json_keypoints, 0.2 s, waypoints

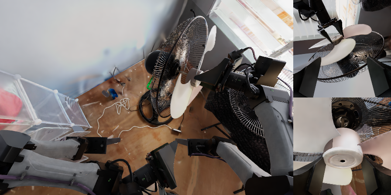R 273 -210 225, 51 78 -36, 5 -44 -90, 64. L 18 -82 241, 47 -86 -18, -12 14 -98, 87. Camera 57 -9 726, 27 2 -96, 2 -100 -2
{"right": {"points": [212.2, -303.7, 268.1, 271.0, -191.1, 262.9, 275.3, -228.3, 187.6]}, "left": {"points": [-38.3, 21.2, 263.0, 11.8, -74.8, 188.5, 24.7, -90.0, 293.6]}}

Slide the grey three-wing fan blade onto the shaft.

{"right": {"points": [214.5, -303.9, 264.6, 275.0, -200.9, 240.5, 277.1, -220.2, 202.0]}, "left": {"points": [-38.2, 21.0, 263.3, 11.8, -74.9, 188.7, 24.8, -90.2, 293.8]}}
